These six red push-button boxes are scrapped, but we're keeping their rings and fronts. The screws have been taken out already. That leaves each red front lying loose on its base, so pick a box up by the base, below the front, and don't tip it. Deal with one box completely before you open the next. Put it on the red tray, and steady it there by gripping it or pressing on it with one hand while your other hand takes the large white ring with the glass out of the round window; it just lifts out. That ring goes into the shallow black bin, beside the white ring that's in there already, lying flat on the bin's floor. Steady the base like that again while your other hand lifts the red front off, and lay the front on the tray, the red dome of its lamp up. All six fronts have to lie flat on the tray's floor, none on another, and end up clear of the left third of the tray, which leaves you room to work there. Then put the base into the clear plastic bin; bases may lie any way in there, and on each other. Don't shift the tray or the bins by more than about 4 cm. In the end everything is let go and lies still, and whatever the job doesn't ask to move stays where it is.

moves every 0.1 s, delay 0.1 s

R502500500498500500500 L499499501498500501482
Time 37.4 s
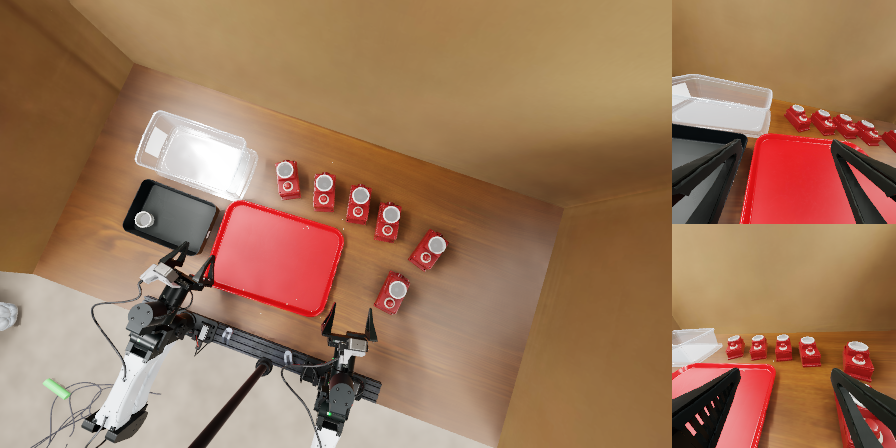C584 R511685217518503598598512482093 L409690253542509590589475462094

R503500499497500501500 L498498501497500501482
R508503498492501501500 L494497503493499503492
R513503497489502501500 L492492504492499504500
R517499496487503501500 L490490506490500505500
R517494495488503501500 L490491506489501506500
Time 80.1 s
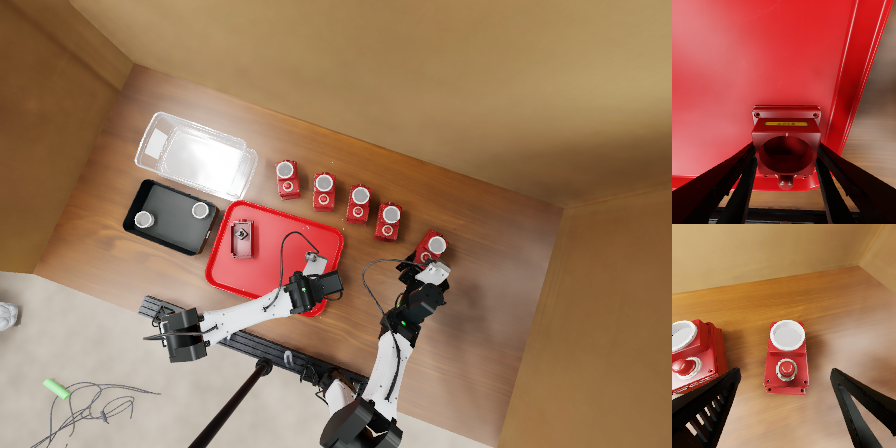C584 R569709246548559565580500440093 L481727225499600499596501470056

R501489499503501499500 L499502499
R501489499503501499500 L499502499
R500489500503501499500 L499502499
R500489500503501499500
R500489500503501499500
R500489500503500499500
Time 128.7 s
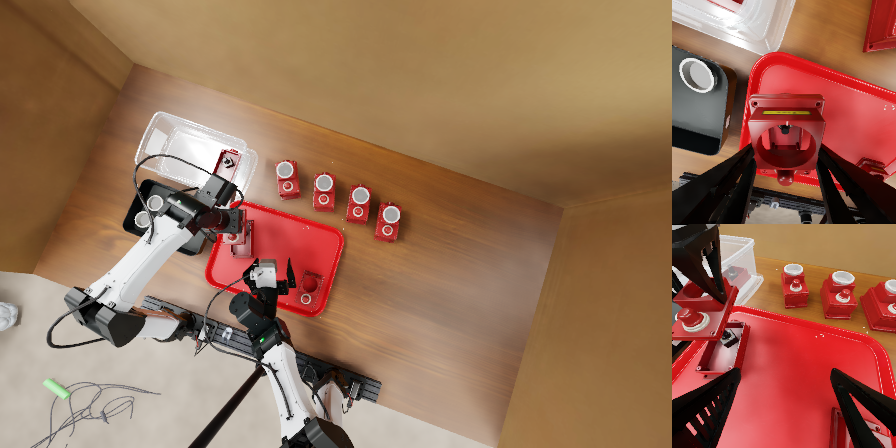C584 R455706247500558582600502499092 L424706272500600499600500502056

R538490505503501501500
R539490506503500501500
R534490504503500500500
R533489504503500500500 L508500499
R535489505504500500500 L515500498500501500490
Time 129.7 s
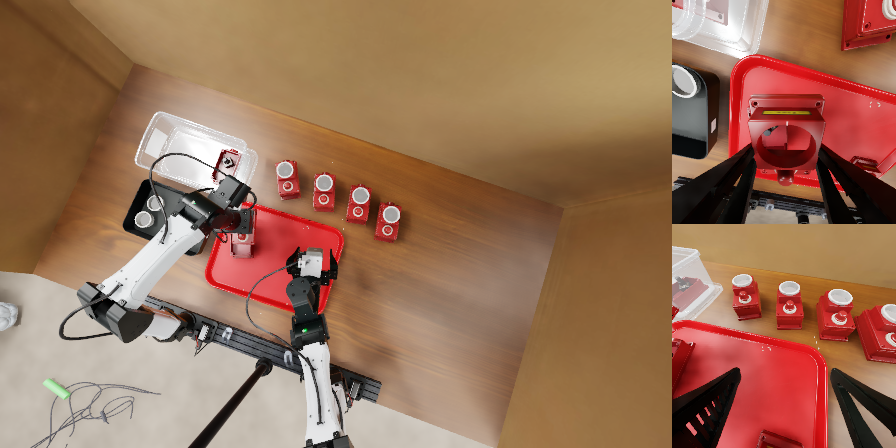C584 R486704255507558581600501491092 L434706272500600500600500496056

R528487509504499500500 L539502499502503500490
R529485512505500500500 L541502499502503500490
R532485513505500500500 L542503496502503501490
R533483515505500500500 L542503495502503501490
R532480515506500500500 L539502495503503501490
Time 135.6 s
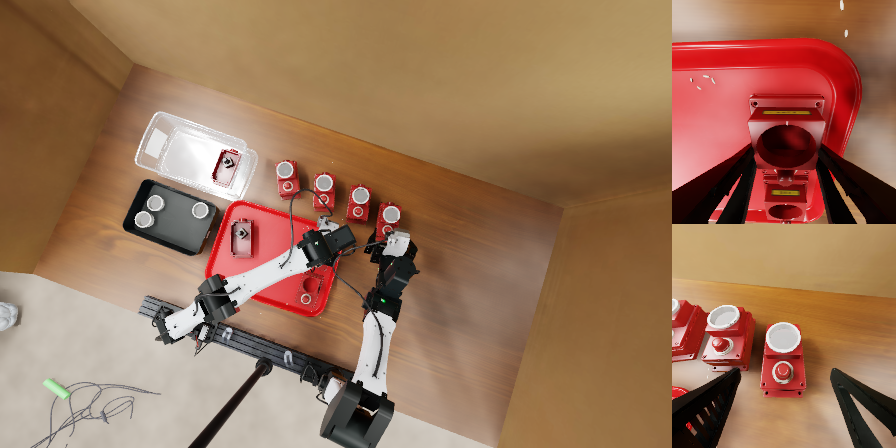C584 R541708267517557580598501479093 L489728252498600499595502470056

R500496500 L500499500500500499519
R500496500 L499498499499500500513
R500497500 L500495500
L501495500
L502495501
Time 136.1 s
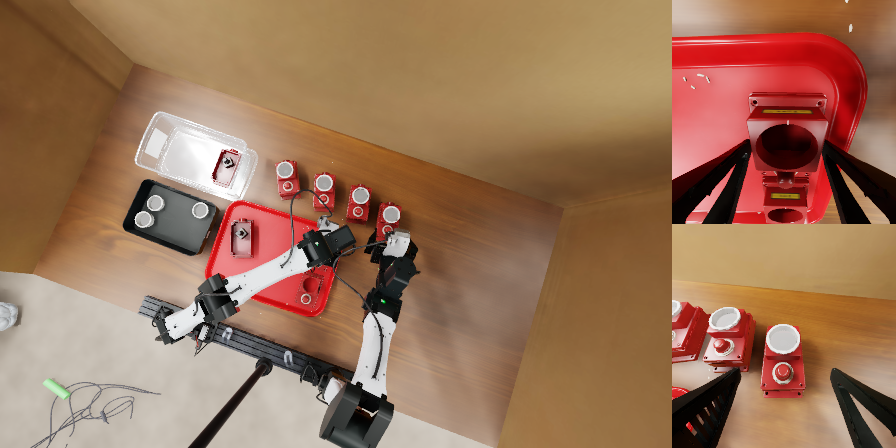C584 R541707267517557581598500479093 L489729251498600499595501470074

L502495501
L502495501
L504477505504500497500
L507460510507500495500
L506444510509500494500
L506434510509500493500
L494442509509499495500
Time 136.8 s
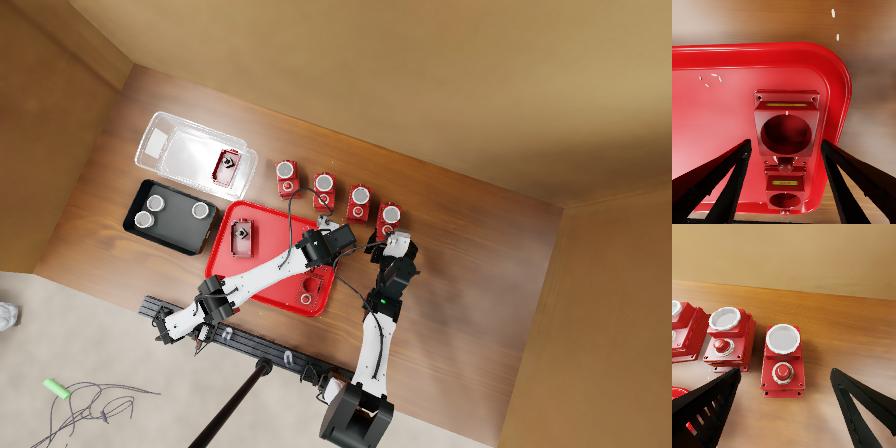C584 R541707267517557581598501479093 L489724251498600499595502470074

L488450510509499494500
L480460510509497496500
L477466509510495496500
L474471512511494496500
L471472514511494497500
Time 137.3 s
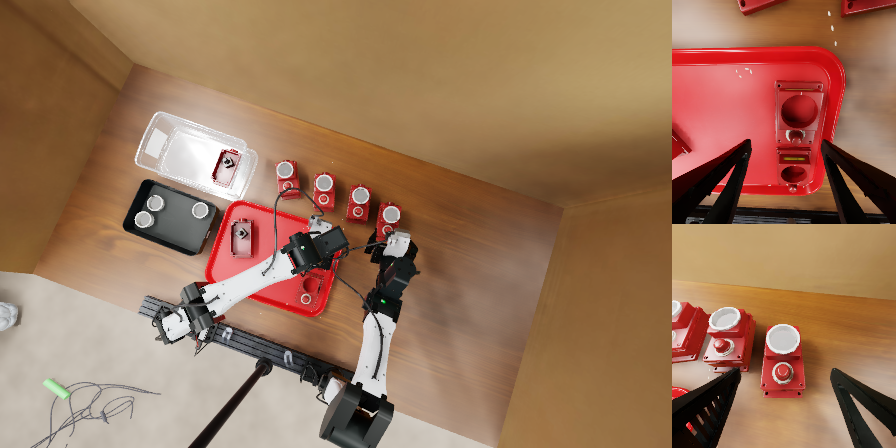C584 R541707267517557581598501479093 L484715251500600504596501472074

L470473515512494497519
L469474515513494497519
L466475514513494497510
L464476515513493497500
L462476516514493497500
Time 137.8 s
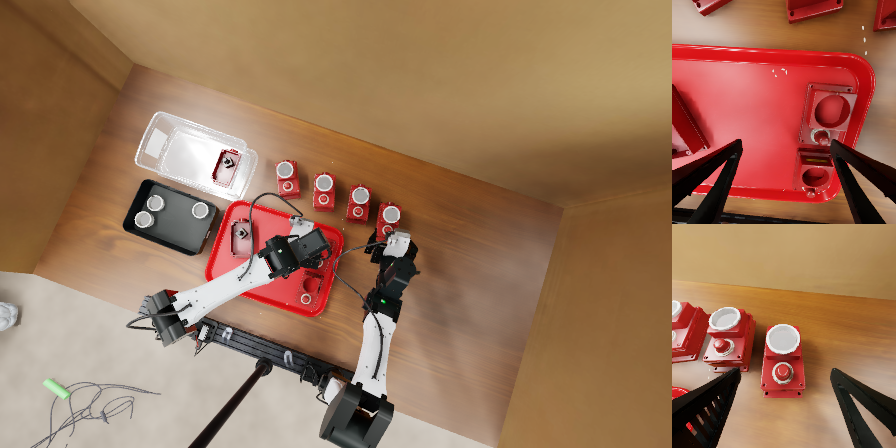C584 R541707267517557581598501479093 L473713253501599513598502478092

L460477516515493497500
L457478516516492497500
L455478516516492497500
L452478517516492498500
L451479517516493499500
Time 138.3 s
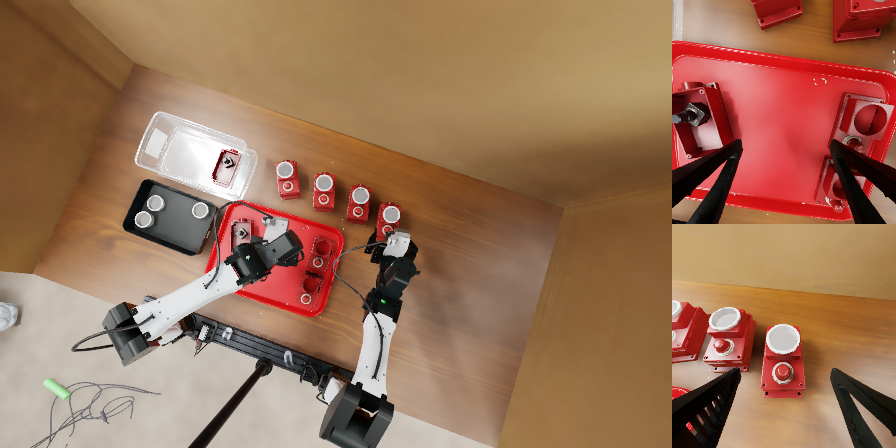C584 R541707267517557581598501479093 L457712256502597526599501487092

L464480514514495500500
L464481513514495500500
L461483514515495499500
L461483513513495500500
L460482514514495500500
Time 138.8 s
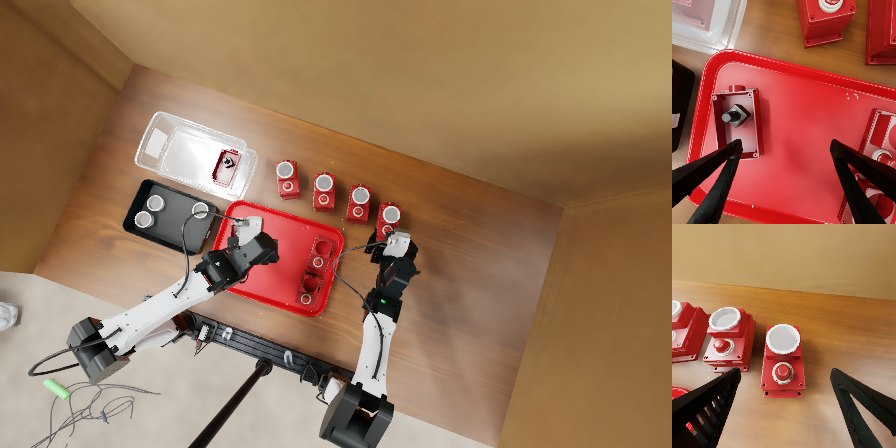C584 R541707267517557581598501479093 L442711259501593537600500496092

L463484513514496500500
L461485511513496501500
L473485510510497502500
L478489508508499501500
L481494507507500500500
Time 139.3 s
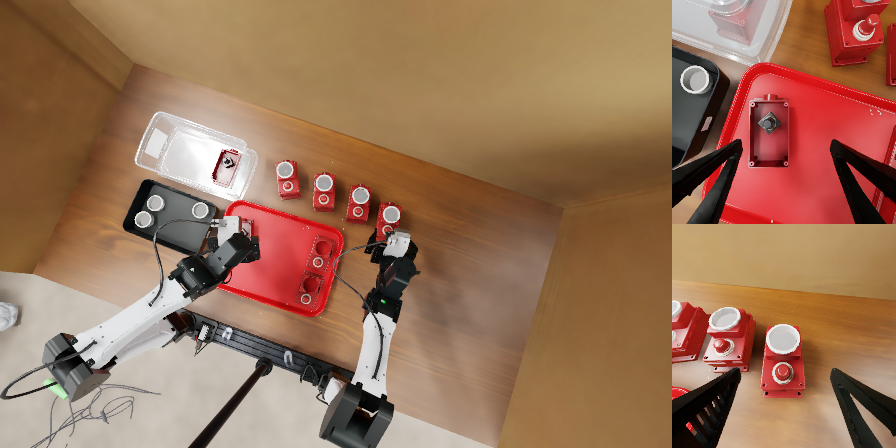C584 R541707267517557581598501479093 L431710262500589547600499502092

L479496505505500500500
L486492505505501500500
L492493504504502500500
L496495503503502500500
L496497502
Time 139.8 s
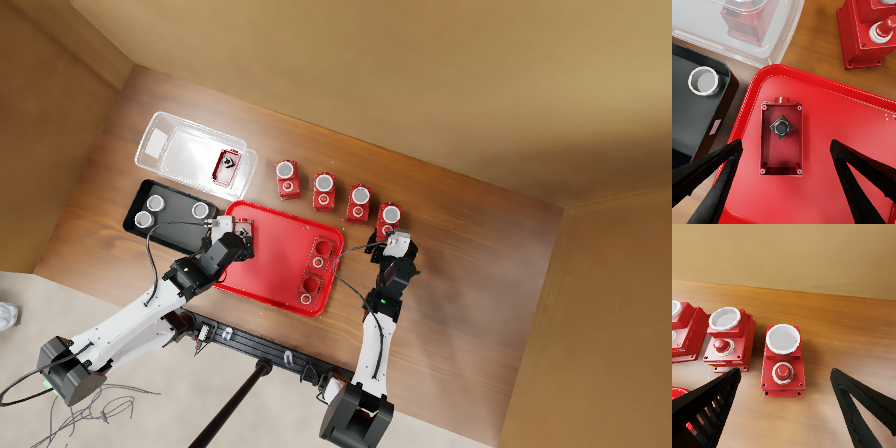C584 R541707267517557581598501479093 L426712263499588548600499503092

L497498502502501501500
L497500502
L497501502501501502500
L497501502
L497499502
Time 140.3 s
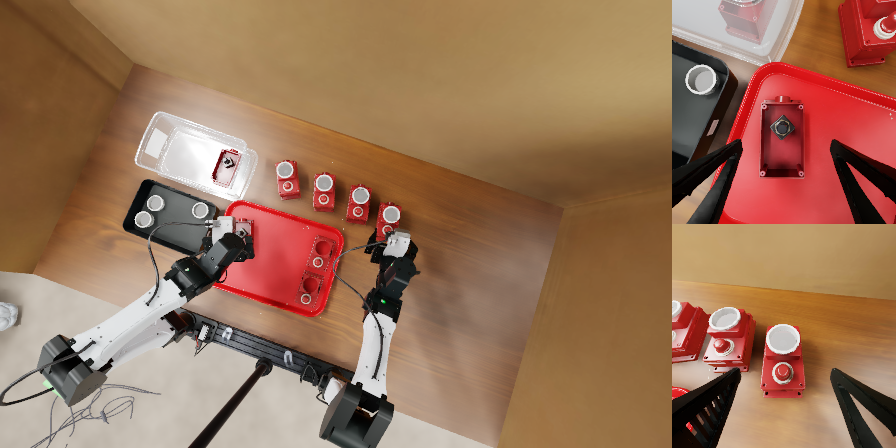C584 R541707267517557581598501479093 L425714263499588548600499503092

L497497502
L497496502
L497496502
L497496502
L497496503
L497496503
L498496503
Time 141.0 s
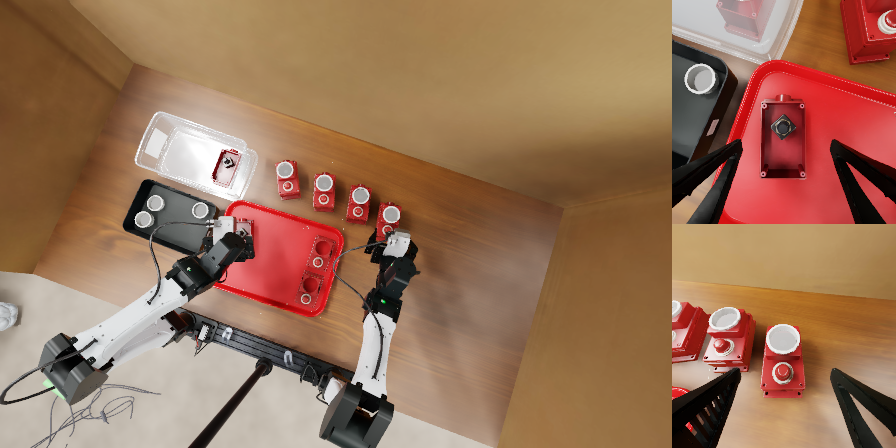C584 R541707267517557581598501479093 L425714263499588548600500502092

L498496502
L498496502
L498496502
L498496502
L498496502
L498496502
L498496502
L498496502
L499496502
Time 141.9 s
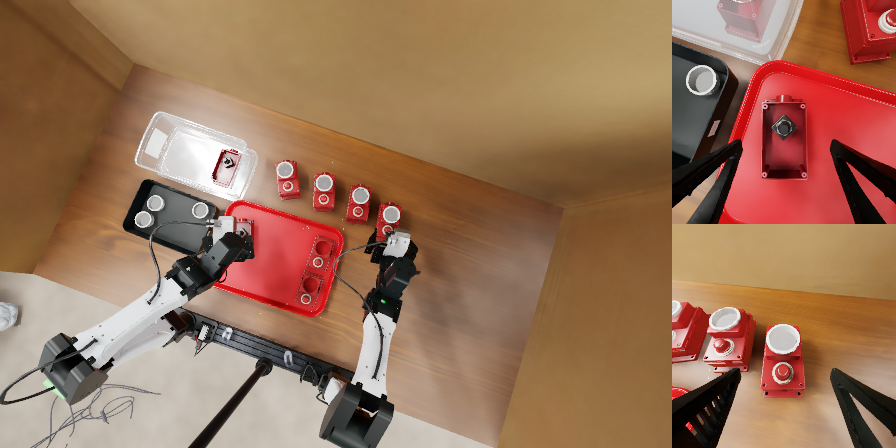C584 R541707267517557581598501479093 L425714263498588548600501502092

L499497501
hold
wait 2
R499500501 L500503500
L500507500
L500518500
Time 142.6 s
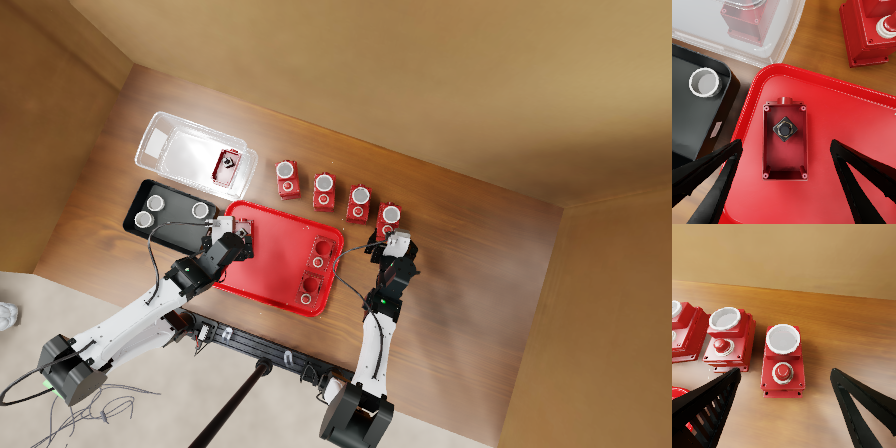C584 R541707267517557581598501479093 L425714263499587549600501502092

L499528500
L498535499
L496540497496500503500
L497533497496500503500
L497525497496500503500
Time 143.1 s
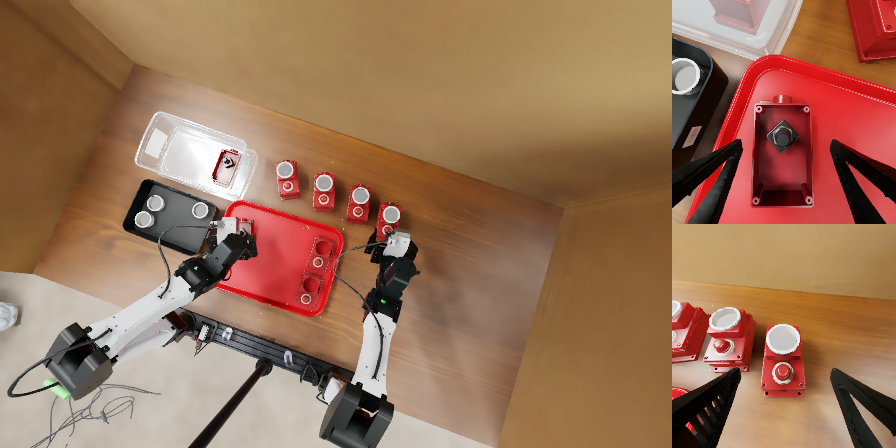C584 R541707267517557581598501479093 L425723264500586551600498503092

L499516498497500502500
L499511498
L499509497498500501460
L499508497498500501460
L499508498498500501460
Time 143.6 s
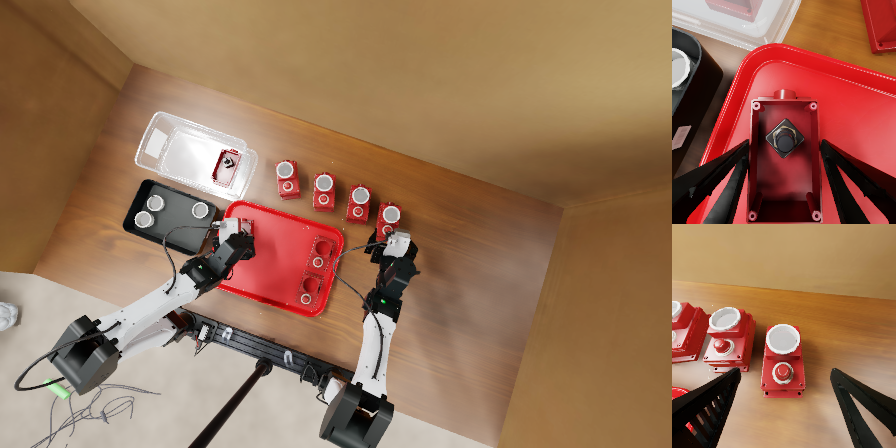C584 R541707267517557581598501479093 L425726264499586551600499503070

L499508497497500501460
L499508497497500501460
L500508497497500501460
L500508497497500501490
L500508497497500501490
L500508497497500501490
L500508497497500501490
L503494501499500499490
L507480506501501497490
L507465506502500497490
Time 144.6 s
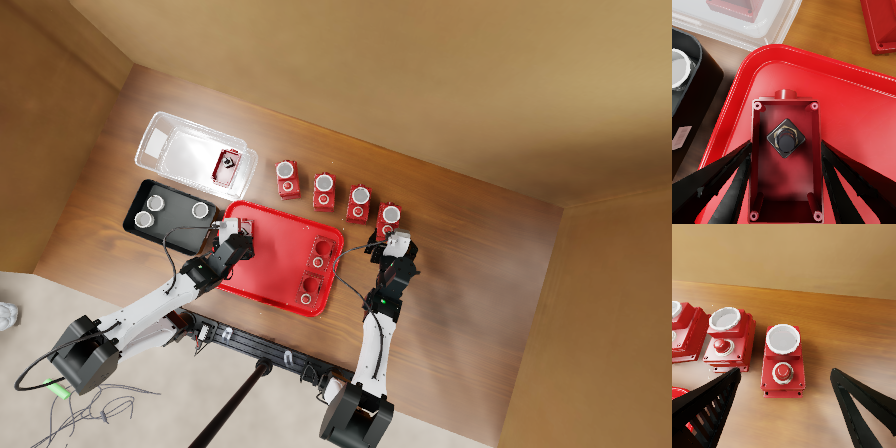C584 R541707267517557581598501479093 L424726264499586551600500503067

L508451506503500496490
L511454509505501494490
L513450511507501493490
L509449506504501495490
L509450506504501495490
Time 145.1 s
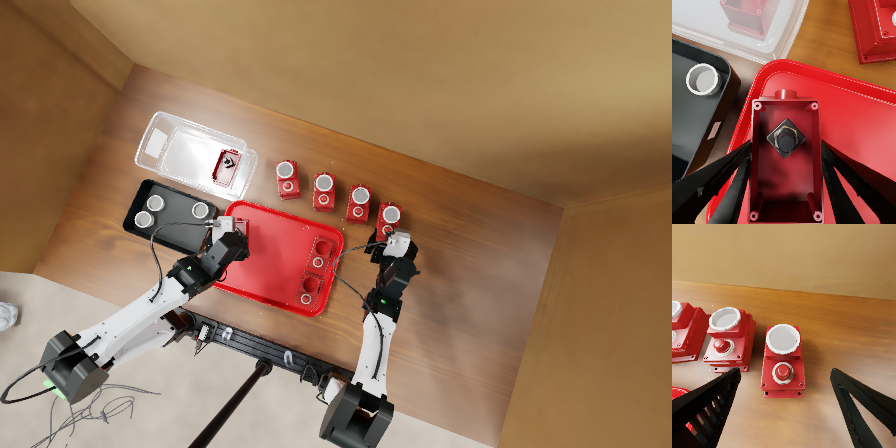C584 R541707267517557581598501479093 L423716263496588548600503503067

L512445509506501493490
L510444507505501494490
L509447505505501494490
L506446513504501495490
L502447518503501497490
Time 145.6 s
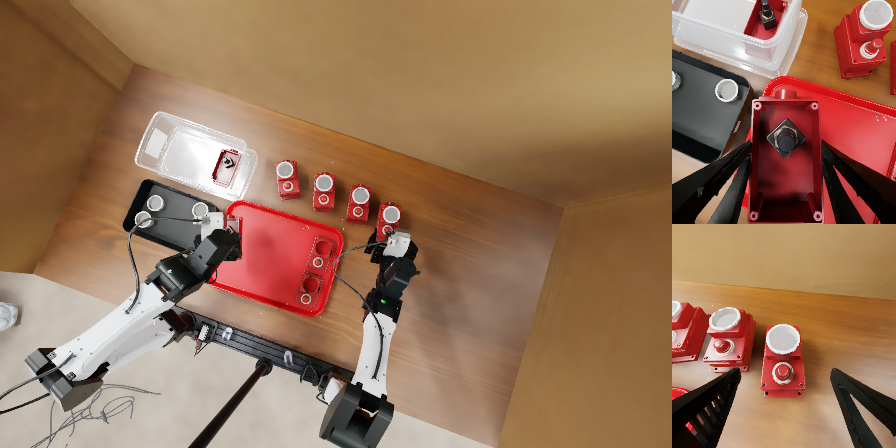C584 R541707267517557581598501479093 L423700264496588548600502503067

R499505500499499500500 L497456531503503498490
R499510500 L493469538503505499490
R500513500 L491482535501507501490
R499521498 L491487534501509502490
R498528496497499502500 L492487537502510502490
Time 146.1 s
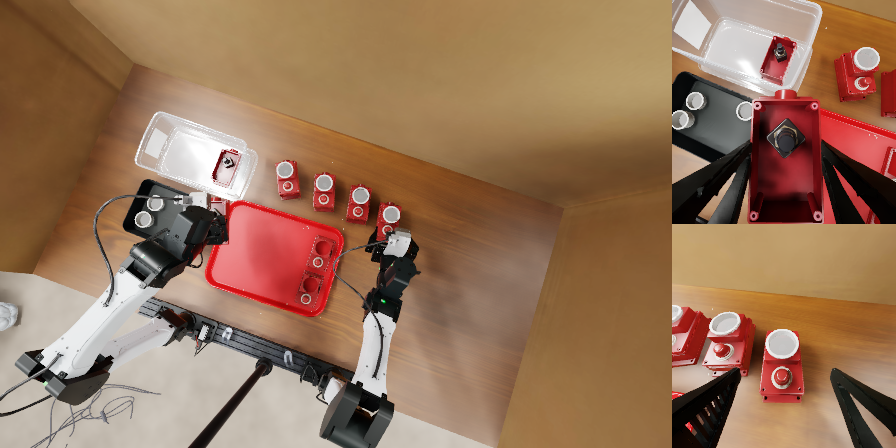C584 R542706269518554582598500479093 L417689275495587550600504504067

R497532495496499502500 L491488541502510502490
R496532495496499502500 L490489543502510502490
R495530495496499502500 L490489544503511502490
R495529495496499502500 L489489544503511502490
R496525495496499502500 L496488531503509501490
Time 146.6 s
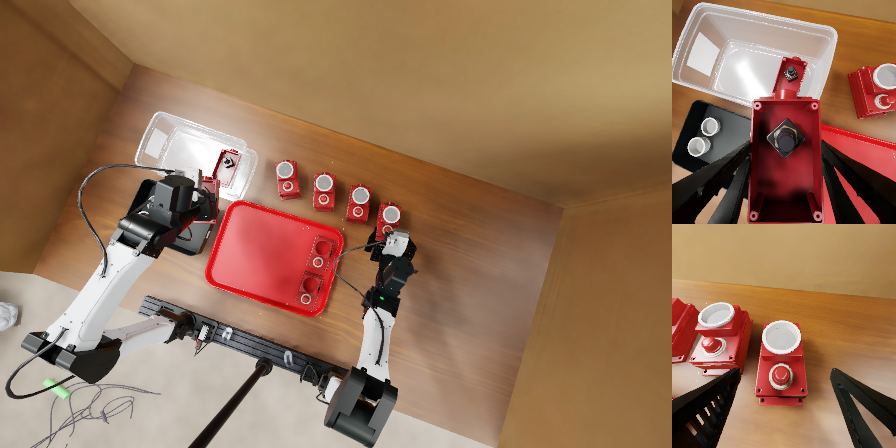C584 R542713269518554582598500479093 L409689291493587549600510497067

R496523495496499502500 L496488531503509501490
R496521495496499501500 L494487536503509501490
R496521495497499501500 L489488544503509502490
R497520494496499502500 L494489533503508501490
R497521494496499502500 L494490531502508501490
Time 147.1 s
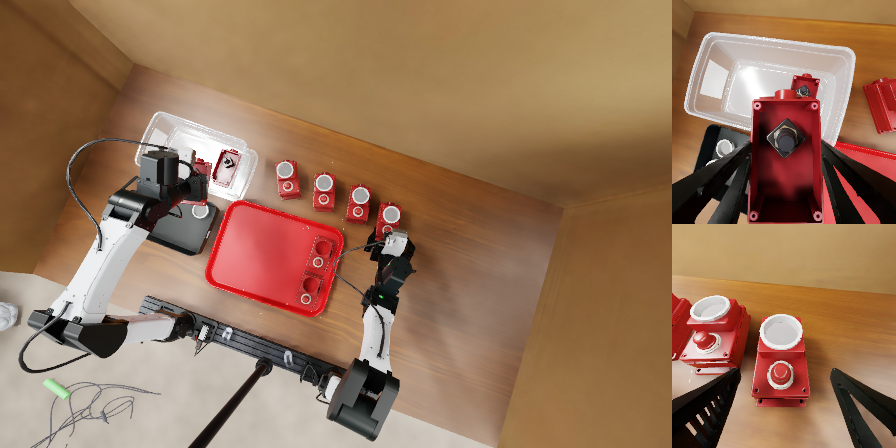C584 R542716269518554582598500479093 L402689304491587549598515491067

R496521495496499502500 L492489535503509501490
R495522495496499502500 L489489538503508501490
R495523494496499502500 L484492537502508502490
R496523494497499501500 L483491537502509502490
R496523494496499501500 L483490535502509502490
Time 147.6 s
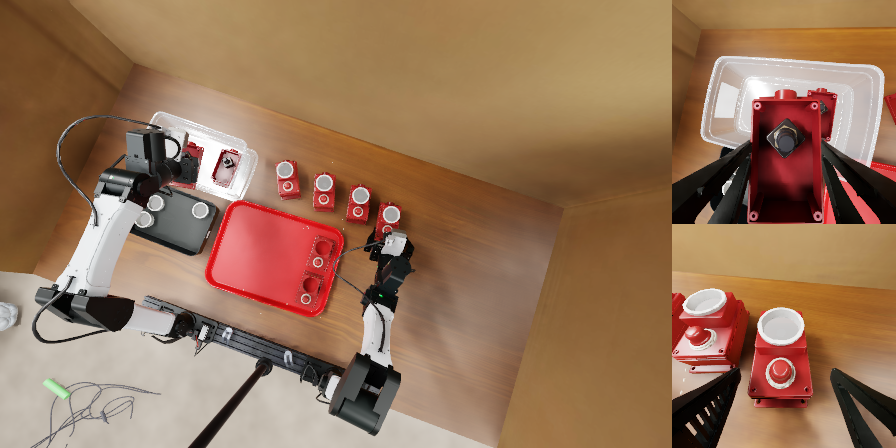C584 R542719269518554582598500479093 L394689316490586550597519485067

R496523494496499502500 L480491532502509502490
R496522494496499502500 L478491531502510502490
R496522494496499502500 L477491530503510502490
R495521494496499502500 L475493530503510502490
R495520494496499501500 L474496529502510502490
